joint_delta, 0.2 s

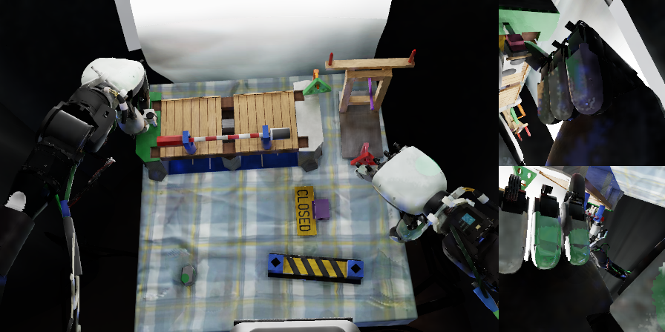R joints -49 -42 52 -4 38 -59, 418 -177 90, -11 58 -81, -86 -46 -22, 95, tips 46 138 67, 53 16 78, 29 84 -6, 46 77 -14, 60 74 -27. L joints 10 -68 92 22 19 33, 578 247 112, -8 -44 -89, 100 2 -9, 19, tips 26 -92 77, 28 -51 82, 19 -76 9, 36 -75 -1, 51 -74 -12. Camera 165 -7 924, 36 6 -93, 1 -100 -6

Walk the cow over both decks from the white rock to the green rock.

L505506497511494487481
